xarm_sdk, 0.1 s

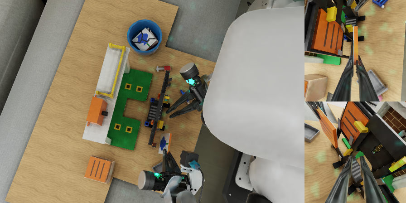R 197 -11 104, 62 75 -24, 74 -46 48, 12. L 176 90 110, 40 -66 -63, -90 -19 -38, 6. Camera 202 130 955, 6 -17 -98, -94 -34 0
right.set_servo_cartesian([197.2, -11.1, 104.2, 116.4, -57.4, 117.7])
right.set_gripper_position(256)
left.set_servo_cartesian([176.2, 89.8, 109.6, -148.8, -42.4, -100.5])
left.set_gripper_position(118)

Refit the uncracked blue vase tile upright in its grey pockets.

right.set_servo_cartesian([197.3, -9.0, 100.5, 116.9, -57.0, 116.3])
right.set_gripper_position(249)
left.set_servo_cartesian([178.9, 86.4, 108.6, -149.1, -42.5, -100.5])
left.set_gripper_position(0)
